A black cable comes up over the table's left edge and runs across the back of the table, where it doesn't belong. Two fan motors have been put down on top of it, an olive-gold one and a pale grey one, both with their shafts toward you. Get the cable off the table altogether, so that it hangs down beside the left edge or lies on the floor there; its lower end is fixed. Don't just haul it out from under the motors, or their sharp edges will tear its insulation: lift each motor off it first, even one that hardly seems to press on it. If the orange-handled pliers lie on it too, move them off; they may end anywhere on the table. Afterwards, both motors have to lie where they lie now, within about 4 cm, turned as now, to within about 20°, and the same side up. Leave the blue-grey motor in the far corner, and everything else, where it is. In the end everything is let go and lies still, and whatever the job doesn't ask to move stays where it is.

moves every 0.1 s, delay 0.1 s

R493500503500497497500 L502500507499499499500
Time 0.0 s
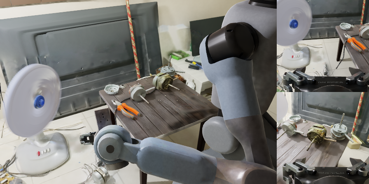C532 R604646546430557543552500585104e697608434 L462649416473557578594498534104e570622339

R487500505500494495500 L504500515498498499500
R472500512501488490500e526501573 L509500535496496498500
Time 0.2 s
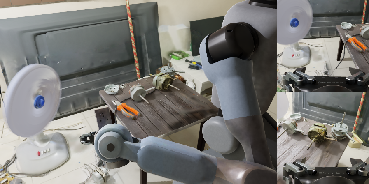C532 R602646547431560541550499587104e699609439 L462650417473558577593498535104e570622340

R462502516500483486500e554454629 L513500550494494496500e494505504
R456501517500480485500 L519499565493495496500e445423432
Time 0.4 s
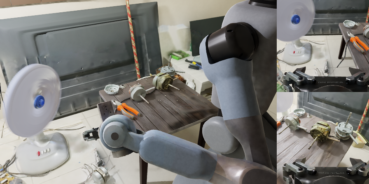C532 R596646550432564535542495591104e706605456 L463651424470562572591496541104e569622340

R459510516500479481500e511399664 L522502571491494496500
R460512518501479480500e472404647 L531522574486491491500e361391446
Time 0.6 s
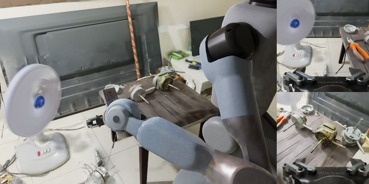C532 R586646553434571525528492596104e713588488 L463646435467561572590498544104e562616333

R460511520501480481500e439393628 L543535585483489487500e333413492
R461509524501481482500 L550546589479487485500e326449537
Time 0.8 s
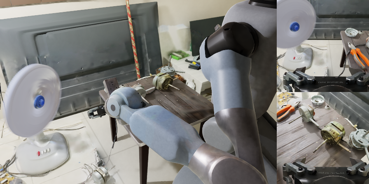C532 R577648555442580515511490599104e705568517 L463644446465562570589498546104e548605326

R460511525501481482500 L552555587475485484500e342495578
R460512527502481483500e378412551 L550562581471485486500e360520611
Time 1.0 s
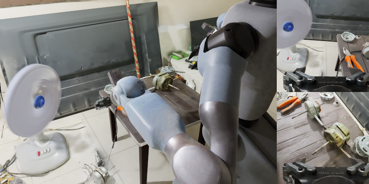C532 R569649559451587507495489599104e686547537 L467646462466563569586491550104e531602328

R458513527501482483500e376433531 L546564576468486488500e387539635
R462514532503482482500 L541563575467488491500e416548651
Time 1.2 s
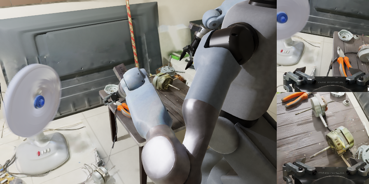C532 R559652562461592500479491597104e662531547 L472652475467570563580486558104e516607340

R457514530502482484500 L538555582469491494500e441548659
R459514526502483485500 L533541580475495497500e460533645
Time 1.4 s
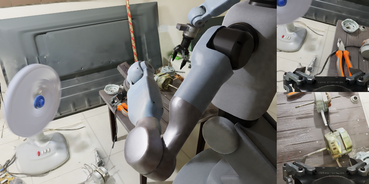C532 R551655567473596496464494593104e639525549 L477663484468581550573488567104e506616359

R461512526502485487500 L525526573483498499500e476516619
R472509520501490491500 L510510546494499500500
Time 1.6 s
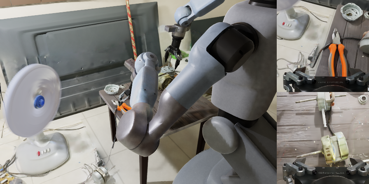C532 R543658570485599493452499588104e621526549 L485671500469588535571497570104e499622384

R481505515501495495500 L497509516497497500500
R493503509 L500505507e492493511
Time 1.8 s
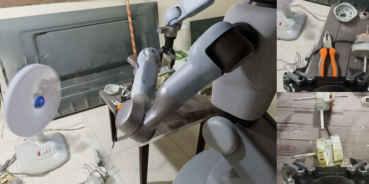C532 R538659573491599493447501585104e611529548 L486673507469590531570500571104e498623395

R498501505 L500502502e491491503
R501501502 L497500499
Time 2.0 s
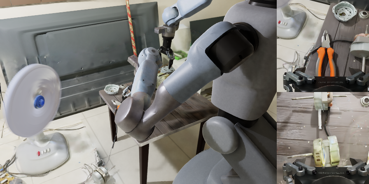C532 R537659574492599493446501584104e608530547 L486674508469590531570499572104e497622397

hold
hold
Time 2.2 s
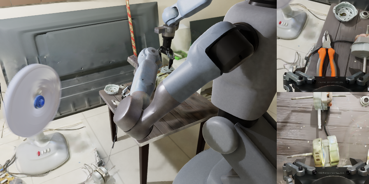C532 R537660575492599493446501584104e608530547 L486674508469590531570500572104e496621397

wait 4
L498505502500500500474
L497510504500500500474
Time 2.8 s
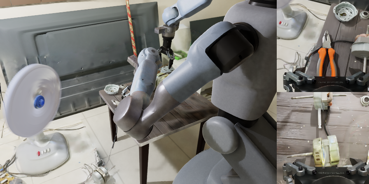C532 R537660575492599493446501584104e608531547 L485674508469590531570500572101e496621397

L493523508500500500481e490490505
L491532511500501500494e489488507
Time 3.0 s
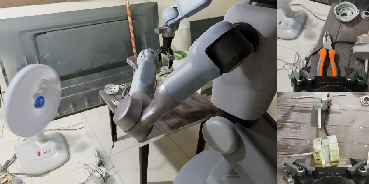C532 R537660575492599493446501584104e608531548 L485677510469590531570499572081e495621398

L485535508
L487535509
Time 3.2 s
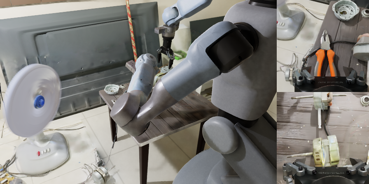C532 R537660575492599493446501584104e608531548 L482683512469590532570499571078e494619399

L491529508e494494512
L492523505e491490511
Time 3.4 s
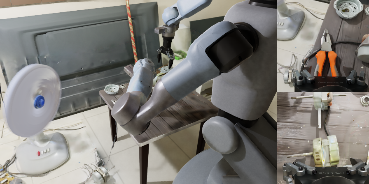C532 R537660575492599493446501584104e608531548 L481690514469590532570499571078e493619401

L492514504
L495511503
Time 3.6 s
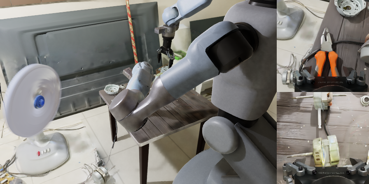C532 R537660575492599493446501584104e608531548 L479694515469590531570499571078e492617403

L499506503500500500460
L500503502500500500460e492490505
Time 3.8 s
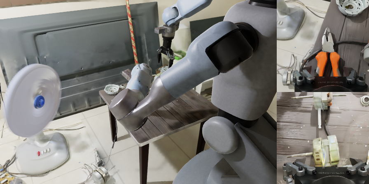C532 R537660575492599493446501584104e608531548 L478696515469590531570500571073e492617403

L500501501500500500460e489487505
L499501500499501500460
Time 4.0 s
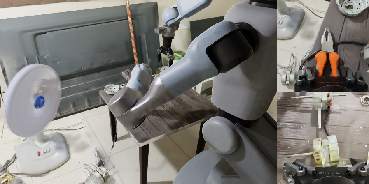C532 R537660575492599493446501584104e608531548 L478696516469590531570499572064e490615404

L500501500499500500460
L501500500500500500460
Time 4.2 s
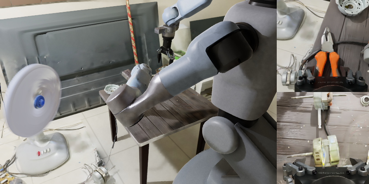C532 R537660575492599493446501584104e608531548 L478696516469590531570500571064e489614405

L501495499e493491501
L501491499e491489501
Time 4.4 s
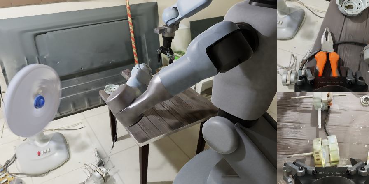C532 R537660575492599493446501584104e608531548 L478696516469590531570500572064e489613405

L502482497500502500490
L506476495
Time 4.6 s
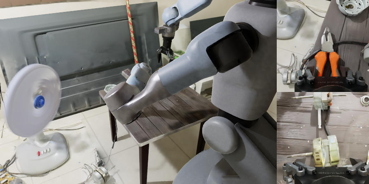C532 R537660575492599493446501584104e608531547 L478695515469590530570500571064e487611404

L513481485501503501490
L521488476501504501490
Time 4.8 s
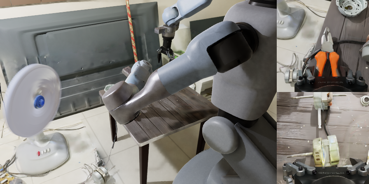C532 R537660575492599493446501584104e608531547 L479690513469590531571500570064e486609402

L528496464500505500490e495492468
L533499459500506499490e497491464
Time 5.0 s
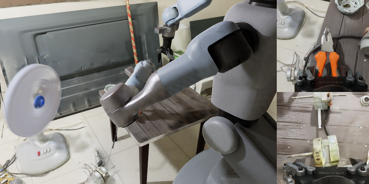C532 R537660575492599493446501584104e608531547 L483689507470590532573500569064e485608396

L533499459500506499490
L534499462500505499490
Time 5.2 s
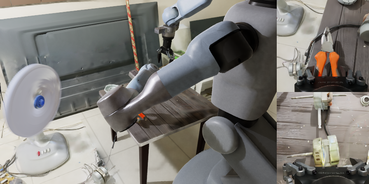C532 R537660575492599493446501584104e608531547 L489689498471590533575500566064e484606389

L527504471501504500490
L521510478
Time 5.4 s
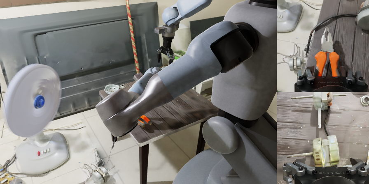C532 R537660575492599493446501584104e608531547 L495689491472590534577500564064e485605383

L513513486
L507513494
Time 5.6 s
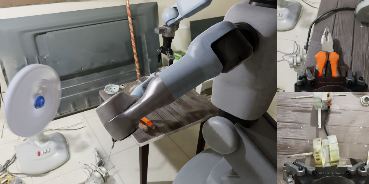C532 R537660575492599493446501584104e608531547 L498692487472590534578500563064e485605380

L502510499
L501509500
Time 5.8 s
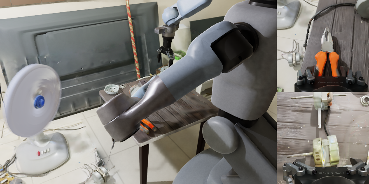C532 R537660575492599493446501584104e608531547 L499694486472590534578500563064e486606379

L502504501500500500517
L501500501500500500517
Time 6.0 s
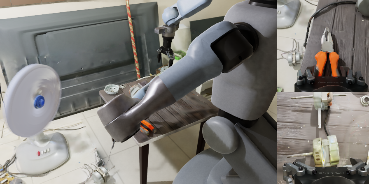C532 R537660575492599493446501584104e608531548 L499696486472590534578500563065e486606379

L501498501500500500515
L502498501500500500505
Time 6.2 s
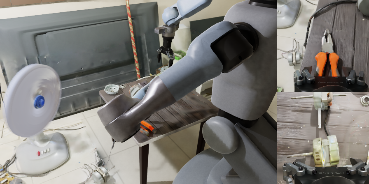C532 R537660575492599493446501584104e608531548 L499696485472590534578500563077e486606379

L502492500
L503486500
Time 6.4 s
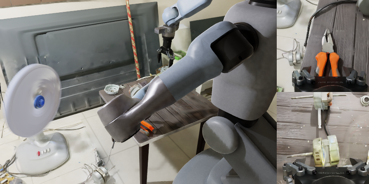C532 R537660575492599493446501584104e608531548 L499695485472590534578501563080e486606379

L504472502
L506461505e498497499
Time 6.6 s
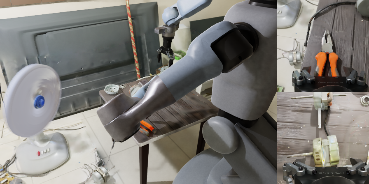C532 R537660575492599493446501584104e608531548 L500692485472590533578501563080e486605379

L507459525506502503524e501505508
L508463541511503506524
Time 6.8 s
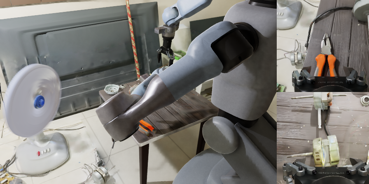C532 R537660575492599493446501584104e608531548 L500684487471589534578501563083e485605380

L511474552513504508517
L509480558514504510505
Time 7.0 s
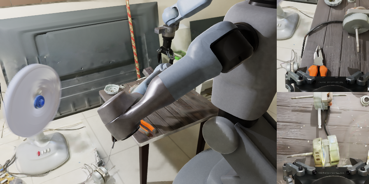C532 R537660575492599493446501584104e608531548 L502677496467584543579500561101e486608384

L511487557513504509500
L509488555513503509500
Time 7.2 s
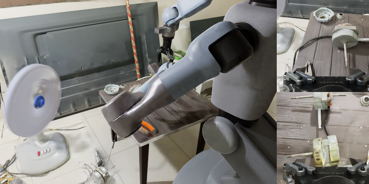C532 R537660575492599493446501584104e608531548 L503673508462577552581500559103e488612390

L506491545510502507500e515520524
L506494537508502506500e515517518
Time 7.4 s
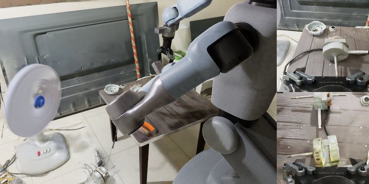C532 R537660575492599493446501584104e608531548 L505670519459569560582500557103e490615396

L504497524505501504500
L503499514503501502500
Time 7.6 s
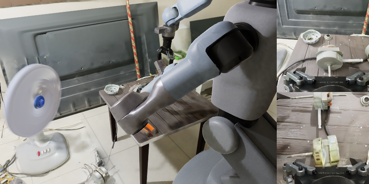C532 R537660575492599493446501584104e608531548 L505669526457564564583500556103e493618400

L501499506
L501499503
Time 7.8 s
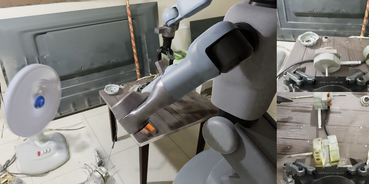C532 R537660575492599493446501584104e608531548 L506669528457562565583500555103e493619401

L501499501
hold
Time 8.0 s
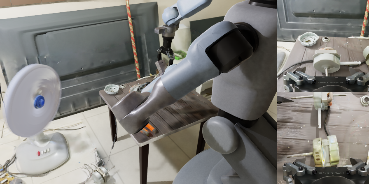C532 R537660575492599493446501584104e608531548 L506669529457562565583500555103e493619402

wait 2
L498503505
L495507509
L487517519
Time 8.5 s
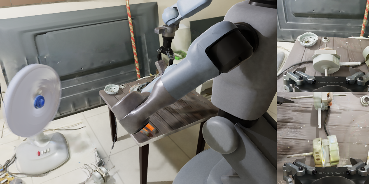C532 R537660575492599493446501584104e608531548 L505670530457562566583500555103e494619402

L482524526
L478526526
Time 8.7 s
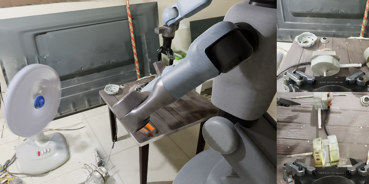C532 R537660575492599493446501584104e608531548 L503673534457562566584499555103e494619405

L479526525e511508516
L482522520e511509513
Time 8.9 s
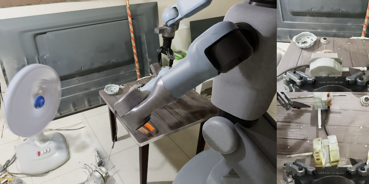C532 R537660575492599493446501584104e608531548 L499678540457561566584500554103e495620408

L486519514
L490514510
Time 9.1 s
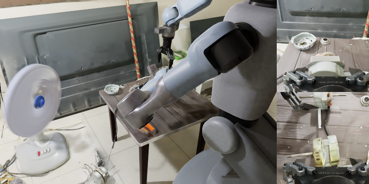C532 R537660575492599493446501584104e608531548 L496682544457562566584500555103e497622411

L493509509
L496504505500499500460
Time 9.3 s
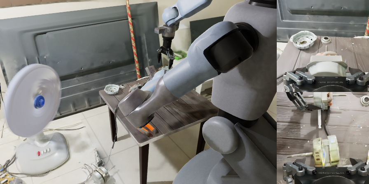C532 R537660575492599493446501584104e608531548 L495685546457562566584500555103e498622413

L498502502500500500460
L499501501500500500460
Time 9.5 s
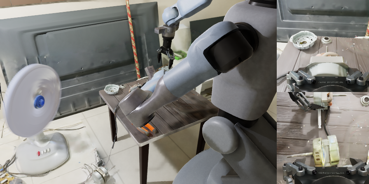C532 R537660575492599493446501584104e608531548 L494685547456562565583500555095e498622413

L499501501500500500460
L499501501500500500460
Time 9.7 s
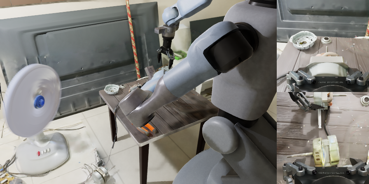C532 R537660575492599493446501584104e608531548 L494685547456562565583500555095e498622414

L500501500
L500495500
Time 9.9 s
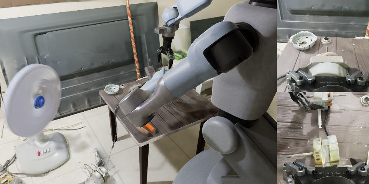C532 R537660575492599493446501584104e608531548 L494685547457562566583500555095e498622414

L500490499
L504482493
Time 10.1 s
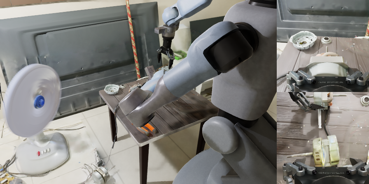C532 R537660575492599493446501584104e608531548 L494685547457562565583500555095e498622413

L507473488
L517477477
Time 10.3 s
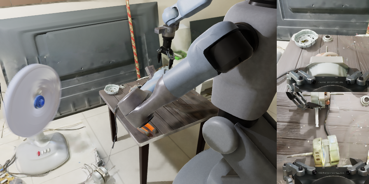C532 R537660575492599493446501584104e608531548 L495684543456564564583502555095e497621411

L526484467503500500490e507511466
L532492457e511513459
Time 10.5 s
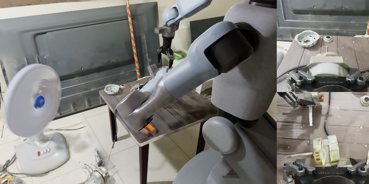C532 R537660575492599493446501584104e608531548 L498681537456563564583502556095e497622406

L534493454
L528492461503501499490
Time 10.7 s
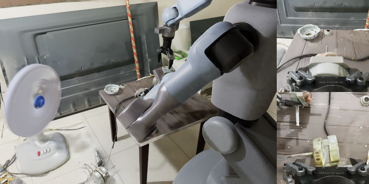C532 R537660575492599493446501584104e608531548 L504681527456563564583502556095e499624398

L524494467503501500490
L516500480e510506478
